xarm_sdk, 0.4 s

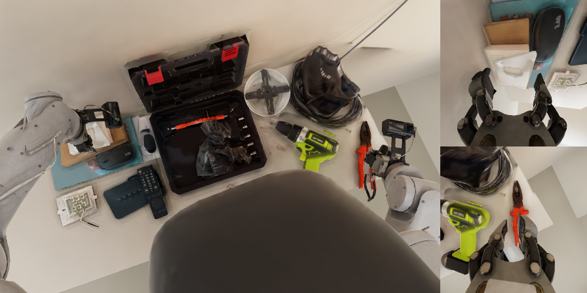R 225 -467 97, 54 -24 -80, -48 -87 -6, 24. L 536 281 98, 14 -1 -99, -99 6 -14, 85. Camera 170 12 1007, 23 -8 -97, -33 -94 0
right.set_servo_cartesian([224.9, -467.5, 96.8, -175.8, -36.3, -31.4])
right.set_gripper_position(168)
left.set_servo_cartesian([536.2, 281.1, 98.2, -171.9, 0.0, -93.4])
left.set_gripper_position(603)

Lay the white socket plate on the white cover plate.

right.set_servo_cartesian([224.9, -467.4, 96.8, -175.7, -36.3, -31.4])
right.set_gripper_position(181)
left.set_servo_cartesian([493.1, 314.7, 104.4, -173.8, -0.1, -92.1])
left.set_gripper_position(593)
